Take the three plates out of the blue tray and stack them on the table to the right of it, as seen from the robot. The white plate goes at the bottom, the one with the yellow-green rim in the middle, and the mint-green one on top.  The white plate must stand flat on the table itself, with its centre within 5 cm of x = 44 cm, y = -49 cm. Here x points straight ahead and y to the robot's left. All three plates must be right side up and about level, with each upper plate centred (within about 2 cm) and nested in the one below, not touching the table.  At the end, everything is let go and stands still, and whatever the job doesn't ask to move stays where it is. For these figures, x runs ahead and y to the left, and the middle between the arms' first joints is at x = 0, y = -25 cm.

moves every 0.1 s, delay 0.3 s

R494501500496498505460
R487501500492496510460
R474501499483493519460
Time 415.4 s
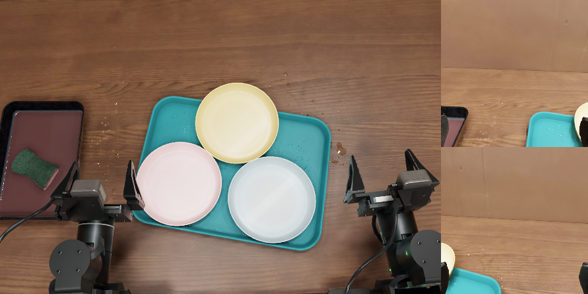C570 R564678306489504599599497511094 L444675301501503600600496500094

R466492499480492527473
R460487499475494532485
R456489498471497535500
R451492496467500534500
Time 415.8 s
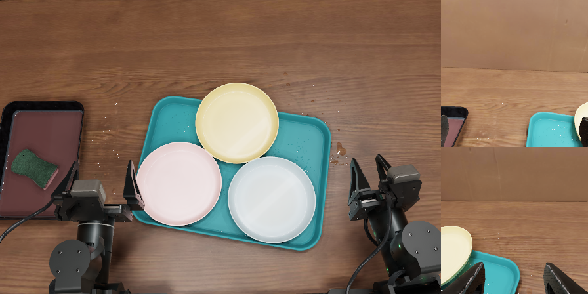C570 R557683306480519596598508518038 L444675301501503600600496500094

R449493495464504533500
R444497493462508530500
R440500490460512527500
R435506483458516521500
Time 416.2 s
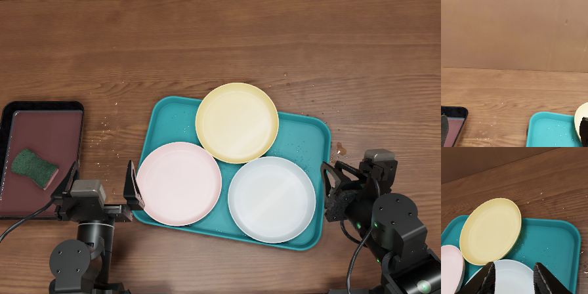C570 R541684303463546581589542517029 L444675301501504600600496500094

R432509478458520516500
R433512472462524510500
R436515468465527505500
R445521476474526503500
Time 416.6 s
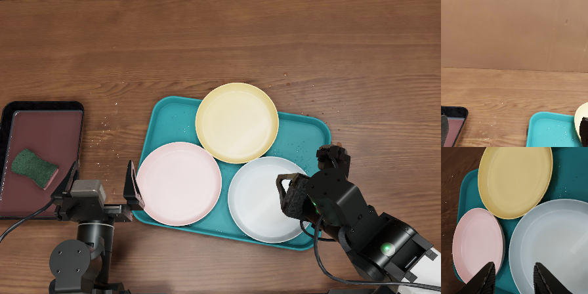C570 R520690296457574552582556487029 L444675301501504600600496500094

R452527484481524502500
R466531498489518502500
R472530508496512503500
R480523512500507503500
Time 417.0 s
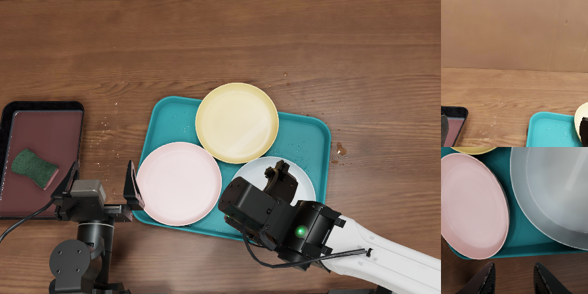C570 R501700284467590527577543453029 L444675301501504600600496500094

R486520510500504501500
R492512507
R496506505
R496500504
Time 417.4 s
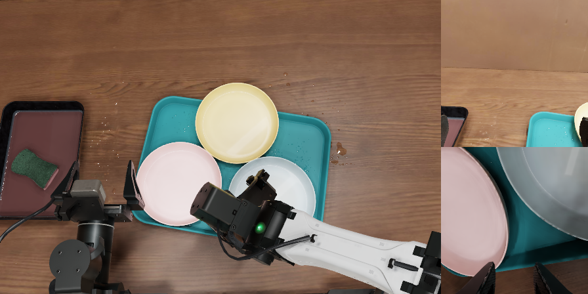C570 R493711285469592525571540442029 L444675301501504600600496500094

R496498504
R496498504
R496498504
R496498504
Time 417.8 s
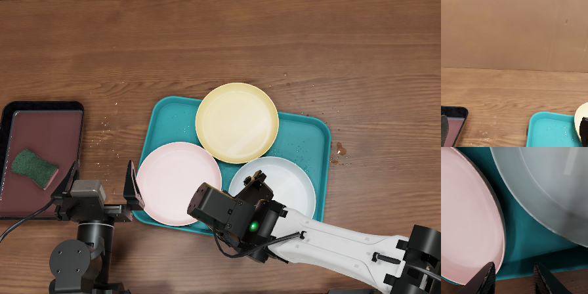C570 R493714285470592524571539441029 L444675301501504600600496500094

R496498505
R496498505
R496498504
R496498504
R496498504
R496498504
R496498504
R497499504
R497498504
R497497504
R497497503
R497497503
R497497504
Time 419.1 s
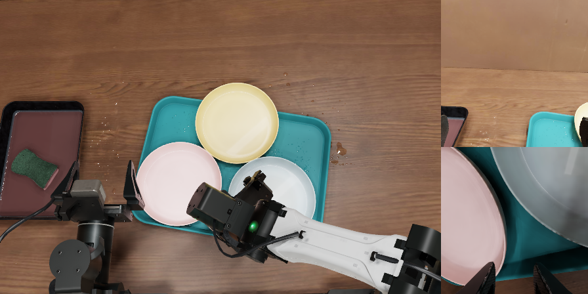C570 R492714285470592524570539440029 L444675301501504600600496500094

R498497504
R497497503
R497497503
R497497503
R497497504
R495501508503500501500
R492506511503500501500
R492511512
R493514511
R493513511
R494512510
R495511509
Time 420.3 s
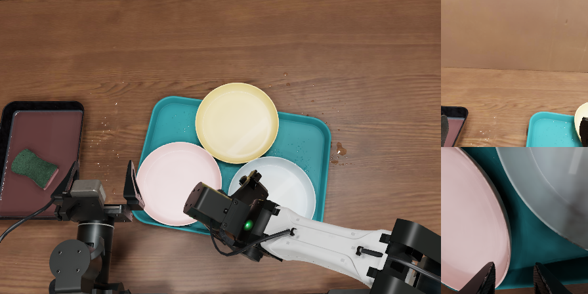C570 R490717287469592525570540440029 L444675301501504600600496500094

R496510508
R498506507
R499502505
R499499505
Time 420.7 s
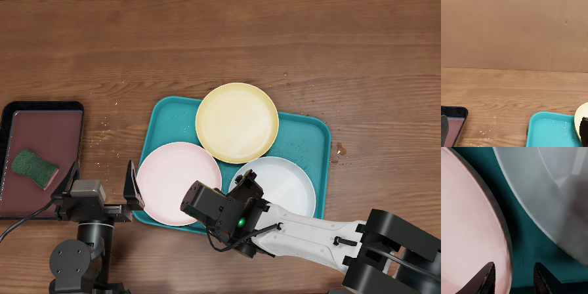C570 R488722288468591525569540440029 L444675301501504600600496500094

R499499505
R499499505
R499499505
R499499504
R499499504
R499498504
R499498504
R499499504
R499498504
R499498504
R499498504
R499498504
R499499504
R499499504
R500499504
R500499504
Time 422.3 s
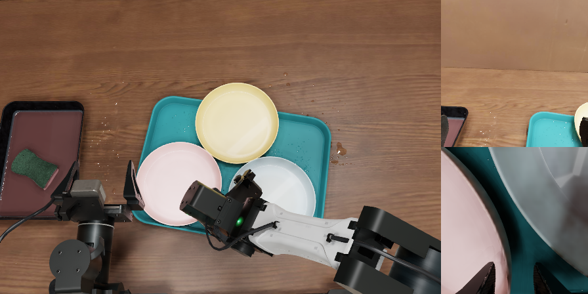C570 R488724289469592525570540441029 L444675301501504600600496500094

R499499503
R499499503
R499499503
R499499503
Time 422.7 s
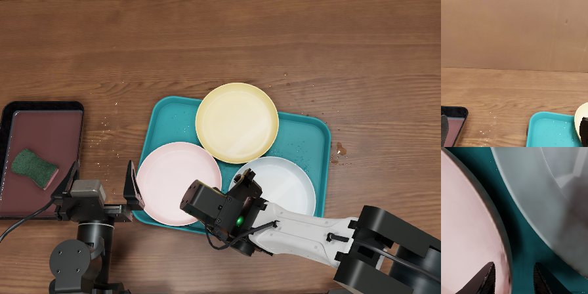C570 R488724289469591526570540441029 L444675301501504600600496500094

R499499503
R499499503
R499499502
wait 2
R500499501501500500470
R500499500501500500470
R500500500501500500491
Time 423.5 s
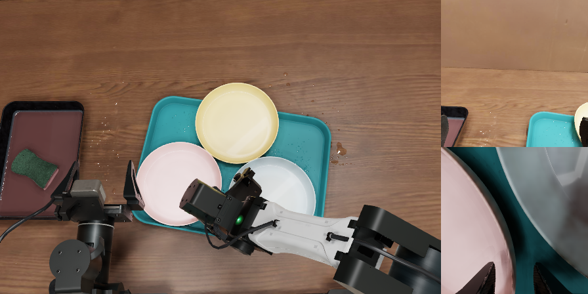C570 R488724290469591526570541441029 L444675301501504600600496500094

R501501499500500499494
R501501499500500499494
R501500499500500500494
R498484496
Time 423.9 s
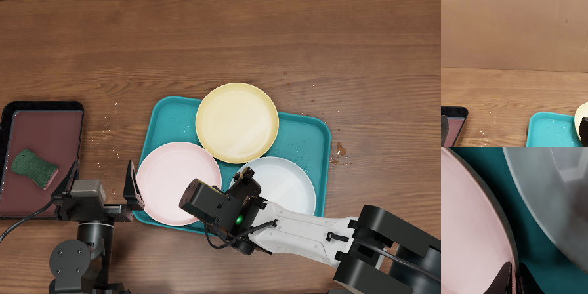C570 R487723290468591527570542442006 L444675301501504600600496500094

R495469493501499501494
R496445494
R496426496503500504494
R515434510504500507494
R537454522504501507494
R563482528
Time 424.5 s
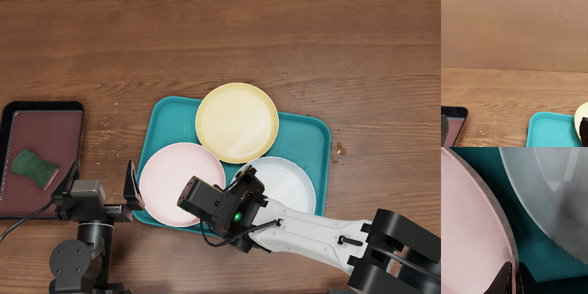C570 R490717289474593525572536441006 L444675301501504600600496500094

R576503526
R575509520497495498495
R570506518497493500495
R567503517498492501495
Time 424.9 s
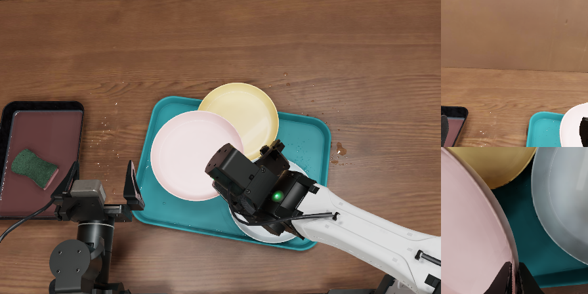C570 R502701300469590532566544439006 L444675301501504600600496500094

R565503517499491502495
R563503516500490502495
R561503516500489502495
R558504517499489503495
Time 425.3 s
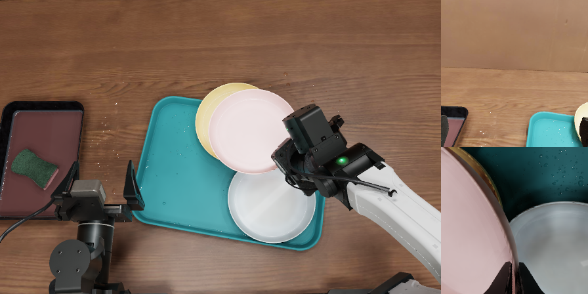C570 R528703313473591532563541435006 L444675301501504600600496500094

R556503523500489503495
R555497530503489504495
R555495532504489504495
R554496532504490504495
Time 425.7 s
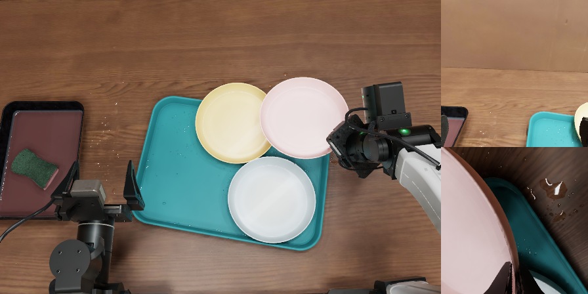C570 R554706321475592529563539433006 L444675301501504600600496500094

R553498532505491504495
R534508529505492504495
R517519526504492504495
R497523519503493505495
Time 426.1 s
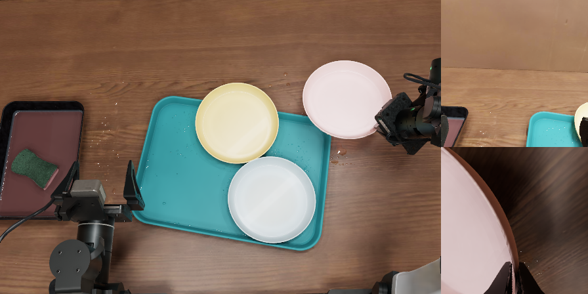C570 R577707332474592528564539434006 L444675301501504600600496500094

R487521514503495505495
R485509508502497505495
R485502502501498505495
R484500499500498506495
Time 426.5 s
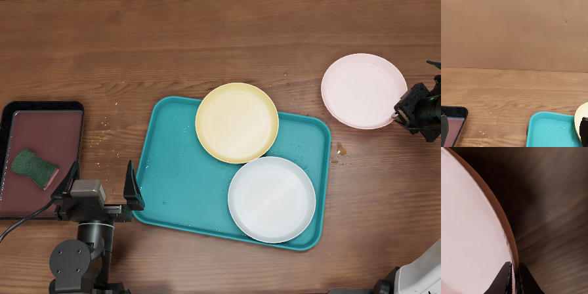C570 R587715340473592529567540437006 L444675301501504600600496500094

R485499499500498506495
R485499499500498506495
R485499499500498505495
R486499499500498505495
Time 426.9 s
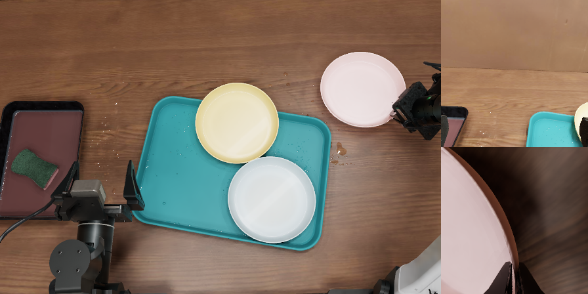C570 R587716342473591530567541438006 L444675301501504600600496500094

R486499499500498505495
R486499499500498505495
R486499499500498505495
R486499499500498505495
R488500499500499505495
R492500498500499504495
R495501497
R497502497
R497502497
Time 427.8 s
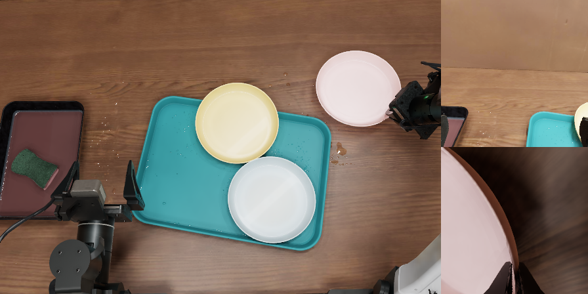C570 R584715342470590531567543440006 L444675301501504600600496500094

R498502497
R498502497
R498502497
R498502497
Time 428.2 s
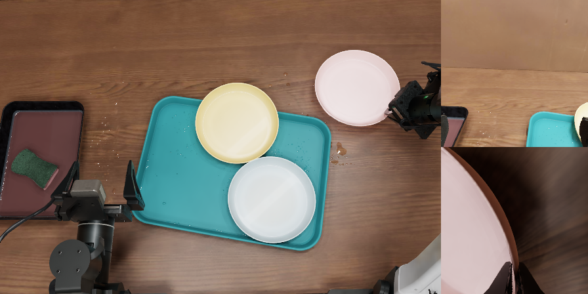C570 R584715342468590531567544440006 L444675301501504600600496500094

R498502497
R498502497
R498502497
R499502497
R499502497
R499501498
hold
R500508499
R500515499
R500521499501501501495
R499524498
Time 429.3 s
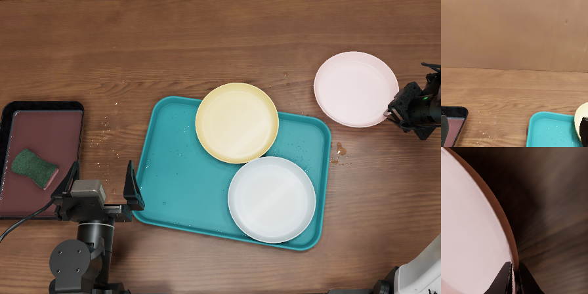C570 R583716342468590530567544440006 L444675301501504600600496500094

R499517498
R500509499
R501502501
hold
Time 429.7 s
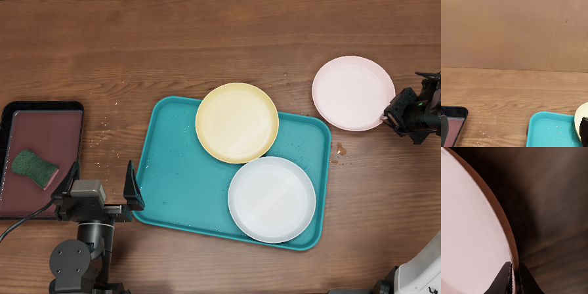C570 R583722342468589531566545440005 L444675301501504600600496500094

hold
hold
hold
hold
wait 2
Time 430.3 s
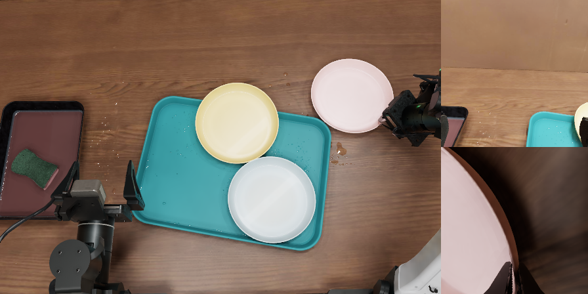C570 R583723341467589531566545440005 L444675301501504600600496500094

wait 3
R503496501501500500524
R504492503502500500524
R509476503503500500516
R514461502504501499500
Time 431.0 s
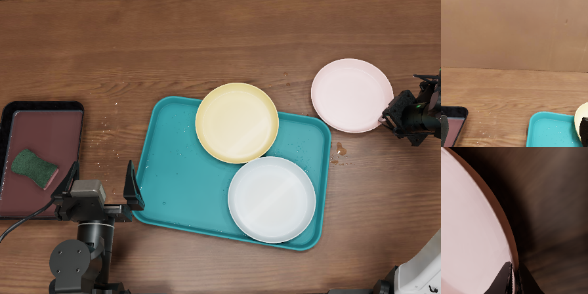C570 R583723341467589531566545440009 L444675301501504600600496500094

R509441498506499497500
R501424495510495495500
R468437491511489494500
R441460488509485494500
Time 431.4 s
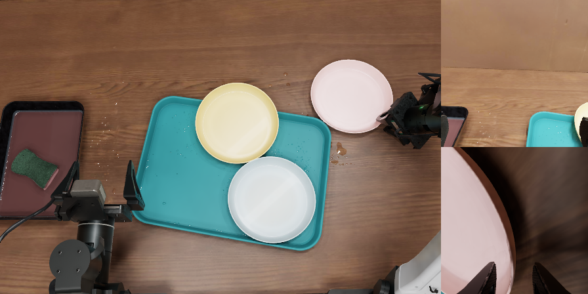C570 R583721338464589528563545437028 L444675301501504600600496500094

R420483479504483495500
R417494473500485496500
R425491476502488495500
R429486481504490494500
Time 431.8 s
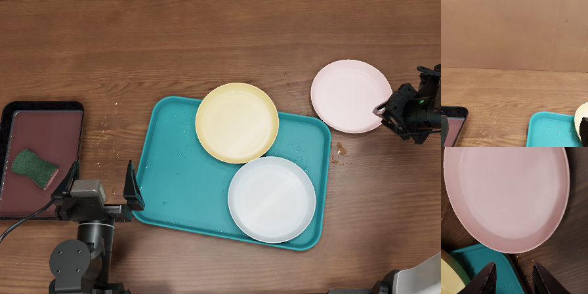C570 R570704335463588531572548449028 L444675301501504600600496500094

R438490486504493494500
R446498490504495495500
R464513497502500495500
R478524503501502495500
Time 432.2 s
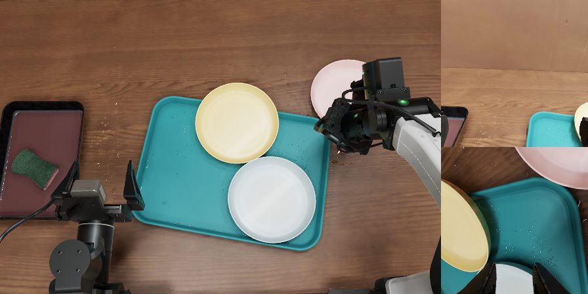C570 R541703326459588524581547466028 L444675301501504600600496500094

R491531505499504495500
R496531503498504495500
R500519501499503495500
R503509500499502496500
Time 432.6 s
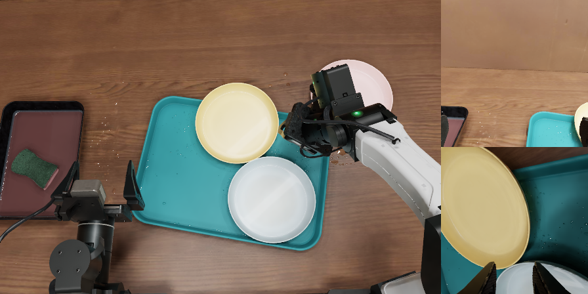C570 R526706326458587525583548473028 L444675301501504600600496500094

R504504499500502496500
R504503499500501496500
R504503499500501496500
R504503499501501496500
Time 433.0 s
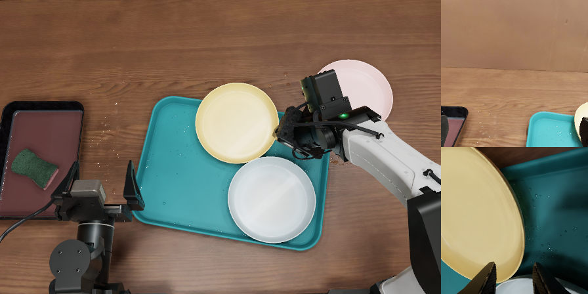C570 R525711327459588524583547471028 L444675301501504600600496500094

R504503499501501497500
R504503499500501497500
R504502499500501497500
R504502499500501496500
R504502500500501496500
